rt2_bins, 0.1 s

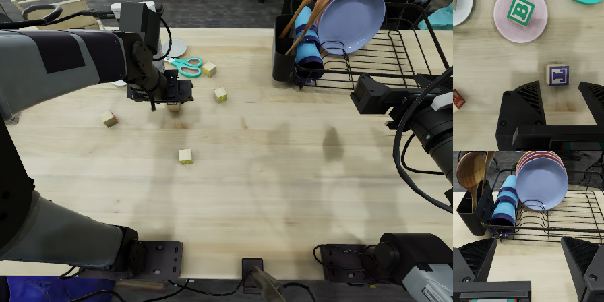R 309 -244 221, 97 1 -25, 1 -100 0, 92. L 382 211 56, 41 -2 -91, 2 -100 3, 60. Camera 20 56 526, 41 1 -91, 2 -100 0

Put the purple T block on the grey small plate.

0 128 128 128 128 128 128 2 127 127 127 128 128 129 90
